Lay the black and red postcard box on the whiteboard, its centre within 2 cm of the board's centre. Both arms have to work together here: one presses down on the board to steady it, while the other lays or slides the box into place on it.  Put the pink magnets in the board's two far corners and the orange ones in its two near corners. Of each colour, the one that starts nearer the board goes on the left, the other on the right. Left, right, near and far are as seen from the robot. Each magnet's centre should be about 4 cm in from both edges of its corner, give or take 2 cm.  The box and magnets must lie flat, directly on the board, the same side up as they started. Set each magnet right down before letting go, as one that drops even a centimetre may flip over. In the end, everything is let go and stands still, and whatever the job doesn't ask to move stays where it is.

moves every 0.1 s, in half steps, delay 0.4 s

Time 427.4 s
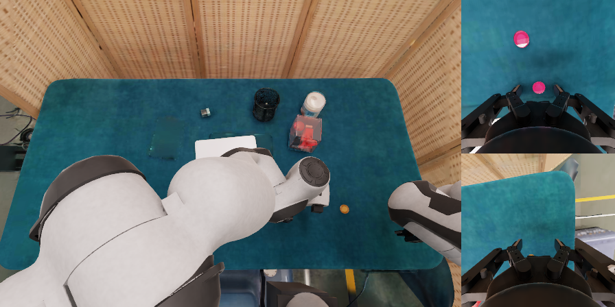C568 R623691274500600500487500401074e569547212 L545714290500600499486499401074e474570250

L501496498
L501496498
L501496498
L501496498
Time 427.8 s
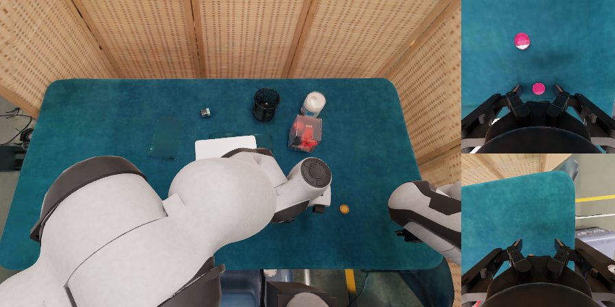C568 R623691274500600500487500401074e569547212 L546714290500600499487499401074e475570250

L501496498
L501496498
L501496498
L499496498
L499496498
L498496499
L498496499
L498496499
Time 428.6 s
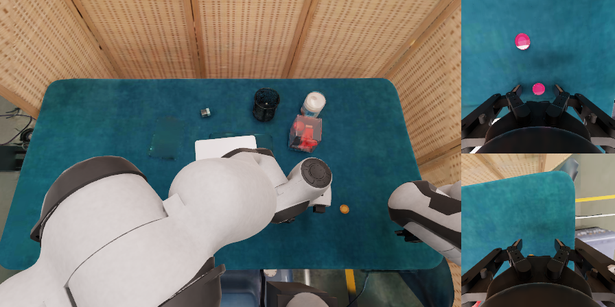C568 R623691274500600500487500401074e569547212 L546714290500600499487499401074e475570250

L498496499
L496496499
L496496499
L496496499
L496496499
L496496499
L496496499
L496496499500500500460
L496496499500500500460
L497498497500500500460
L497498497500500500460
L495500495499500502460
L496504493499500502471
L496504493499500502473
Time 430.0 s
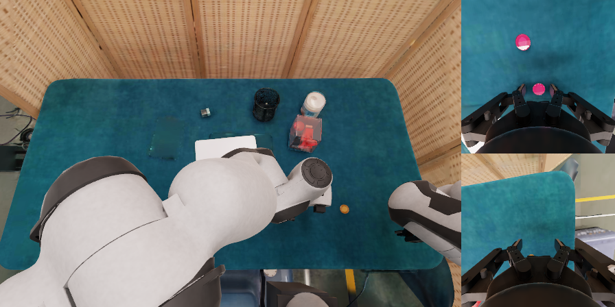C568 R623691274500600500487500401074e569547212 L546714290500600500487500401049e475570250

L496504493499500502473
L496504493499500502473
L495504495
L495504495
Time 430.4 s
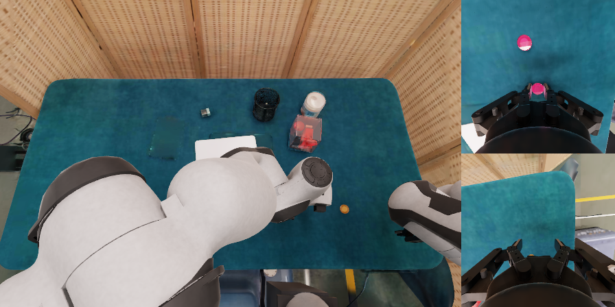C568 R623691274500600500487500401074e569547212 L546713290500600500487500401027e474570249

L495504495
L495504495
L495480495
L495458495
L471438515
L450424534
L427438549499502498490
L410458557
L405480555495504497490
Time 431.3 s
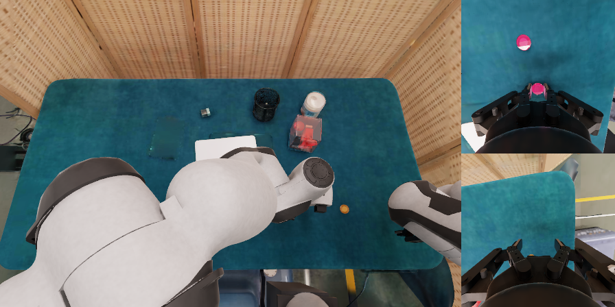C568 R623691274500600500487500401074e569547212 L546712290499600500487500401027e473569249

L408494552495504497490
L415500548495504497490
L421498547495504495490
L425496550496504493490
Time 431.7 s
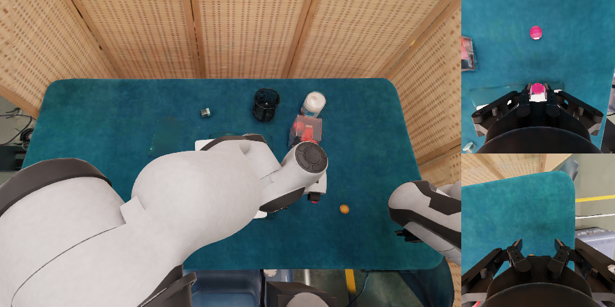C568 R623691274500600500487500401074e569547212 L538703298498600502487502401027e467564247

L426494553498504493490
L425494555498504493490
L425494555498504491490
L425494555498504491490
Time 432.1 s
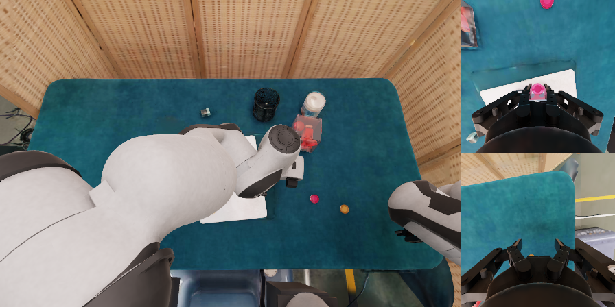C568 R623691274500600500487500401074e569547212 L524704307496600501485500401027e462562250

L425494555498504491490
L425494555498504491490
L425496555498504491490
L427496555500504492490
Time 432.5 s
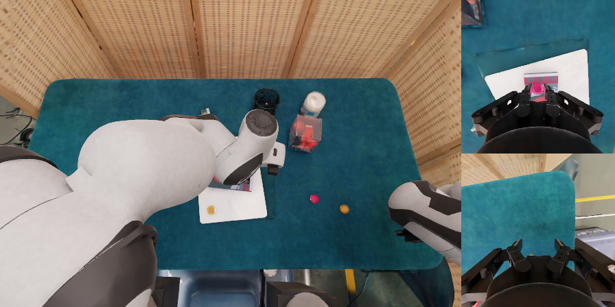C568 R623691274500600500487500401074e569547212 L512704316496600500484500401027e458562252

L429496558500504492490
L430496560500504492490
L432496562500504492490
L437500564500504492490
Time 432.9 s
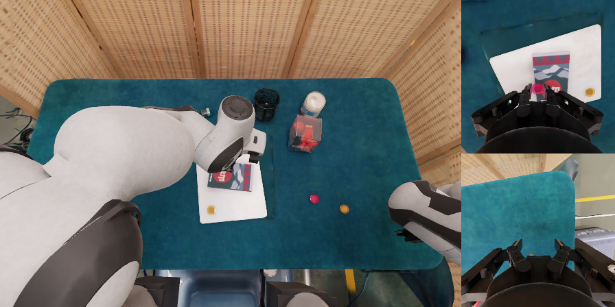C568 R623691274500600500487500401074e569547212 L500703324496600500482499402027e453562254

L445504560500504492490
L460510549498504491490
L478526537498502493490
L493540527498502493490
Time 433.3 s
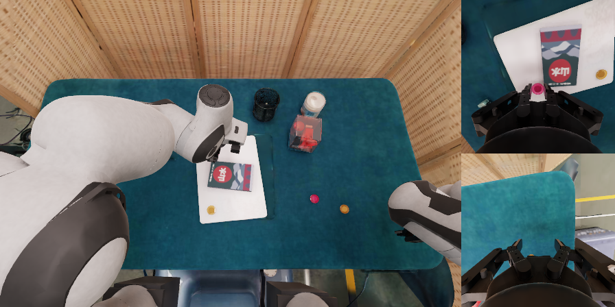C568 R623691274500600500487500401074e569547212 L487703332496600500481500402027e449562256

L503546521498502493490
L509540519498502493490
L509536519500502492490
L509532521500502492490
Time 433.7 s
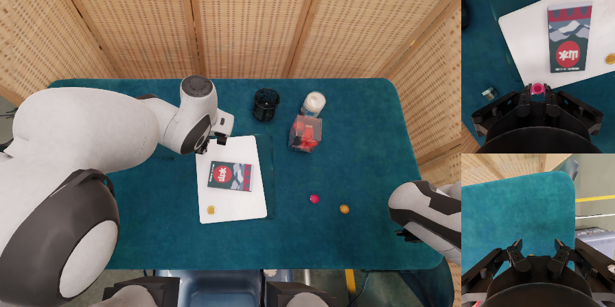C568 R623691274500600500487500401074e569547212 L479703337497600501480500402027e446562258

L507528520500502492490
L507526519500502494490
L507526520500502494490
L508524517502502492490
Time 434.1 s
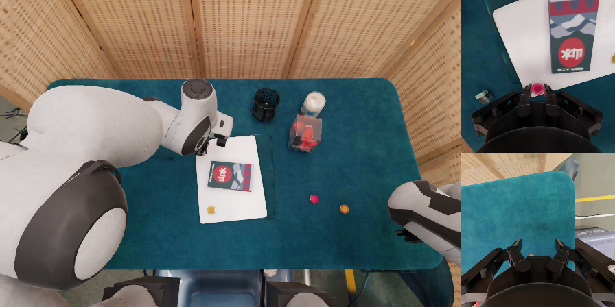C568 R623691274500600500487500401074e569547212 L479707338497600499480499402027e447565261

L509524515502502492490
L509520513502502492490
L507516512502502494490
L507514512502502494490
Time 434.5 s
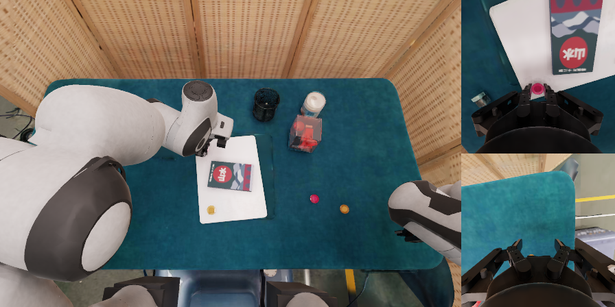C568 R623691274500600500487500401074e569547212 L479710338497600499480498402027e447566263

L507510514502502494490
L507510514502502494490
L507508514502502494490
L507508514502502494490
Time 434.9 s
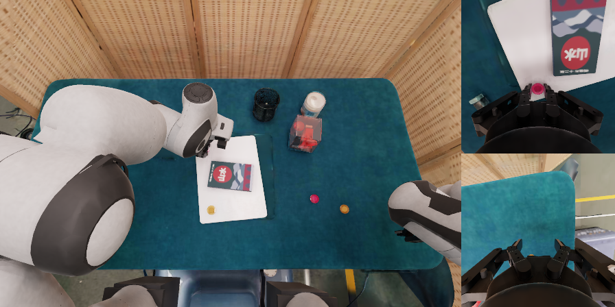C568 R623691274500600500487500401074e569547212 L479711337497600499480498402027e448567263

L507508514502502494490
L507508514502502494490
L507508514502502494490
L505508514
L503508511
L502506509
L502502507
L503502505
